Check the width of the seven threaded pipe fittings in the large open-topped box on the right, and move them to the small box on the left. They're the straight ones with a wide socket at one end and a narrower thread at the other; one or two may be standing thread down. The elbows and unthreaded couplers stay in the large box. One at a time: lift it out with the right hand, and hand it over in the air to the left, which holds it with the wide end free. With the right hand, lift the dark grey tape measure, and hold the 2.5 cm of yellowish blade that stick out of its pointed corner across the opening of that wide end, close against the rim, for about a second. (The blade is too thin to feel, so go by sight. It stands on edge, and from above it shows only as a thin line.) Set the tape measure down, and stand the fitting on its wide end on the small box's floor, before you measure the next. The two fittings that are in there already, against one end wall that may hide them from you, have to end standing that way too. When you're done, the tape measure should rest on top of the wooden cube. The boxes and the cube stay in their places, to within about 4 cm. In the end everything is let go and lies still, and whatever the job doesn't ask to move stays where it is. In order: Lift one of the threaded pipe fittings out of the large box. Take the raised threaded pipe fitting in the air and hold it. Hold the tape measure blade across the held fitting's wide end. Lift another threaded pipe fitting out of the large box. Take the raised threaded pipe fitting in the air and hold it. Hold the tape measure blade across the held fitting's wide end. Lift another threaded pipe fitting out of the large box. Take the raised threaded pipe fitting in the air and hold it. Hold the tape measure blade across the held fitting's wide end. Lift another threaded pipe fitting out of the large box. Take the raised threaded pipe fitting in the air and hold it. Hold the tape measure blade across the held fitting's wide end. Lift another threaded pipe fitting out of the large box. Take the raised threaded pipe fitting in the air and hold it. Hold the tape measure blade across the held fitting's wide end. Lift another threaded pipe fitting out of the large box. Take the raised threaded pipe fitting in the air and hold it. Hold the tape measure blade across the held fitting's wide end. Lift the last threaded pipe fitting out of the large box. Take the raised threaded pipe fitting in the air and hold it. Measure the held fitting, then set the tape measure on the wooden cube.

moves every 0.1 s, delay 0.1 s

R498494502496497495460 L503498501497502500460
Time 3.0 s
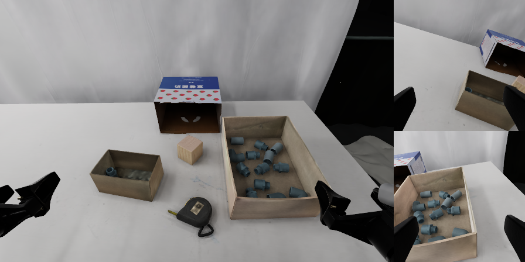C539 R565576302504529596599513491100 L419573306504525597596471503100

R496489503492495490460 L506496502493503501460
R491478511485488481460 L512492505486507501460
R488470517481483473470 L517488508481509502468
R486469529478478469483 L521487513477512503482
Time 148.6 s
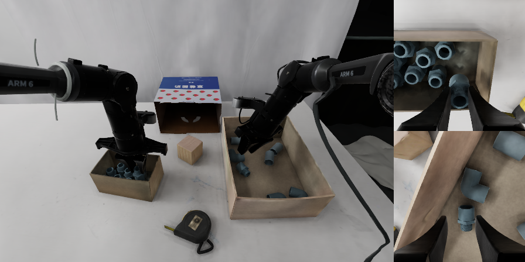C539 R531597348467594500584530545032 L460596331500600498599499484018

R501501498
R501501498
hold
hold
hold
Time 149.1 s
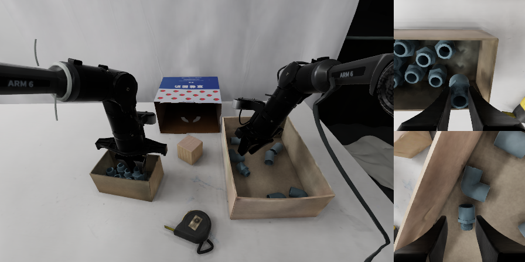C539 R531597348467594499584530545032 L460596331500600497599499484018

hold
R498509500 L501508500
R496518499 L501516499
R494529499 L501525500
R492536501 L503530503
R492532502 L503527505503501498490
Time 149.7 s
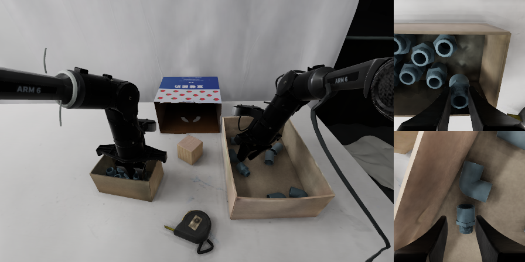C539 R530604346466594497584531544032 L459602329498600495599501484018

R493525502 L504521505503501498490
R495513503 L504511505503501498490
R496506503 L503505504
R497502502 L503502504
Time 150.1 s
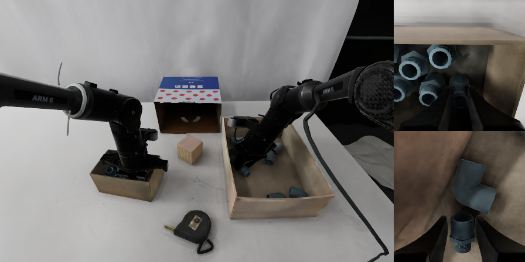C539 R529611346466594497584531544032 L459608329499600496599500484018

R497501502 L503501503
R498501501 L503500503
R498500501 L503500503
R498501501501500500469 L502501503501500499514
R499500501500500500469 L502500503501500499508
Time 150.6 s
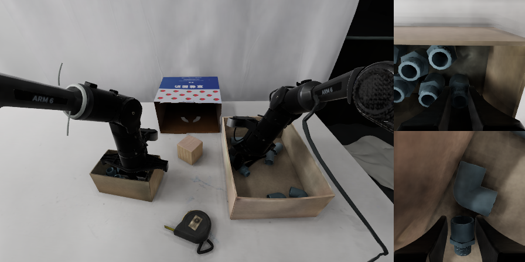C539 R528611347466594498584531545028 L459608329499600496599500484019

R499500500500500500478 L502500503501501499505
R499500500500500500478
R499500500500500500478
hold
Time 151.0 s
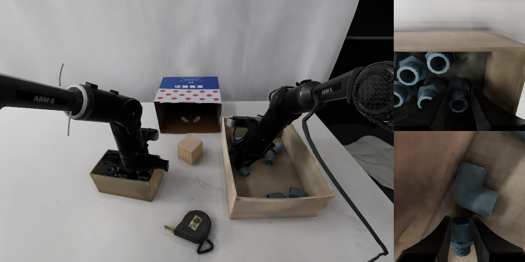C539 R528611347466594498584531545023 L460609330500600497598500483026

hold
R502489501 L499488501
R504479501 L499477502501499499500
R507455500502500500490 L501454505505500497508
R510432501504500501490 L503434507508501495508
R501424497503512504490 L520437508518506488505
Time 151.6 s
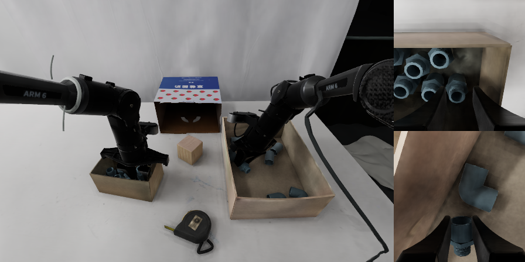C539 R528605347466594499584531546023 L461601331501600500598499482032

R491425492501523507490 L536448507526510482500
R478447485491539510490 L550464504532513477500
R467467480482549513490 L558473500534514475500
R461486476475555515490 L556477495534514474500
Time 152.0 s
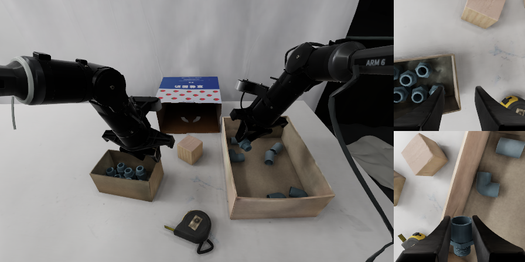C539 R525583345461591509591537520023 L472586333521594526594487469034

R460495477472557516490 L554476492533513474500
R461500480472557516490 L545477487532511475500
R462503482472556516490 L539478484530510476500
R469503486477546514490 L527482485524507481500
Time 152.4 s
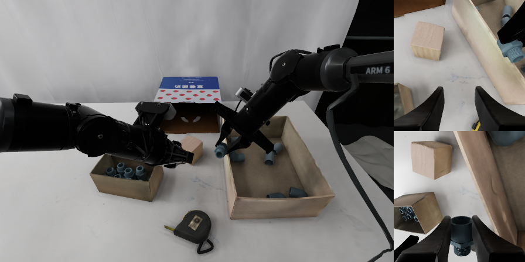C539 R510583337452588507575545451023 L488582330549572550583478449034

R476503490482537511490 L519484487519505485500
R487499496490522507490 L510487493512503490500
R495497499496511504490 L504489498507501494500
R499495501500504502490 L502490501503500496500
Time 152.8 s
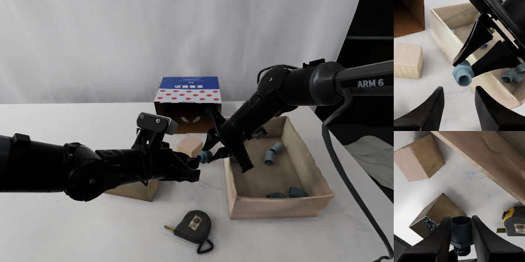C539 R502585333448585510546538420023 L494580326561554558577477440034

R500495501 L501492500502500498500
R501495500 L501492499
R501495500 L501492499
R501496500 L501494500
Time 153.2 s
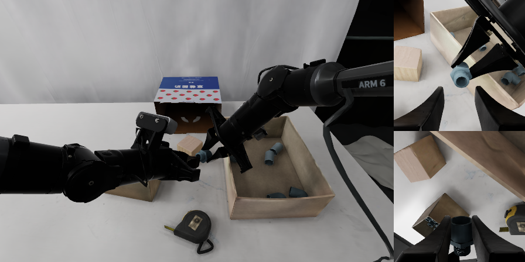C539 R502585333447584511544538419023 L495579326562553558577477440034

R501498500 L500496501
L500498500
hold
hold
